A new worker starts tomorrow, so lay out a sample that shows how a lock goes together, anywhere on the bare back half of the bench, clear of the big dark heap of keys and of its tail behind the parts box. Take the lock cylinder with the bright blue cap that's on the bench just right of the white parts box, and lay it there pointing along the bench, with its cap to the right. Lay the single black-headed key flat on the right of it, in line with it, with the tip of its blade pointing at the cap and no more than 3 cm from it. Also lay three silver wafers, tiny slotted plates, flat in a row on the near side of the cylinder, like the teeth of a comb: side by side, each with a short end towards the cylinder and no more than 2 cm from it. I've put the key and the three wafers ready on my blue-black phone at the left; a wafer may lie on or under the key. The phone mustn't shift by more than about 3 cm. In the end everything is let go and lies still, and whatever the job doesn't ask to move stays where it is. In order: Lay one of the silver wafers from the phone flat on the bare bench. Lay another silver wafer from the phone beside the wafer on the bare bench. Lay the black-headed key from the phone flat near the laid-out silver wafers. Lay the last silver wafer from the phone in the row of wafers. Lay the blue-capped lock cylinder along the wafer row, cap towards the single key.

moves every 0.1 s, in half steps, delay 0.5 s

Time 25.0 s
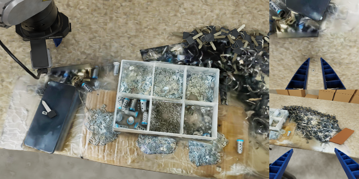C575 R620673235495559581600497508102e582639127 L457712332500600498402500479026e417621286

L506494420499480496500e468488466
L505494423499482496500e471488467
L505494429499484496500e474492471
L504494440499486496500e479494475
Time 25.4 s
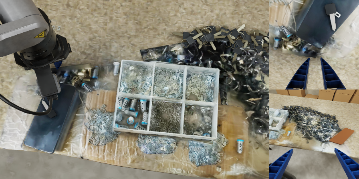C575 R620673235495559581600497508102e582639127 L458711315502600497408501460026e408618279

L505496448499488498500e485496480
L503498463499492498500e489496487
L502498479e493498492
L500498494e497500497
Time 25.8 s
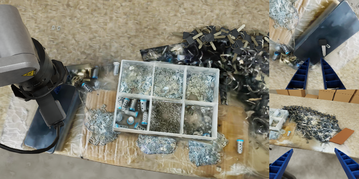C575 R620673235495559581600497508102e582639127 L459709299505600497415502447026e402616273

hold
hold
hold
hold
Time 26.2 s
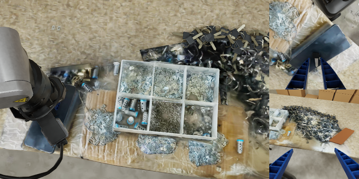C575 R620673235495559581600497508102e582639127 L459709291507600496419503442026e399615269

L500504500
L500508500
L501510497
L499510498
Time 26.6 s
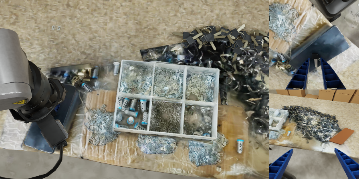C575 R620673235495559581600497508102e582639127 L460709291507600496419503442026e399615269

L499510498
L499510498
L501510497
L501510497
L499510498
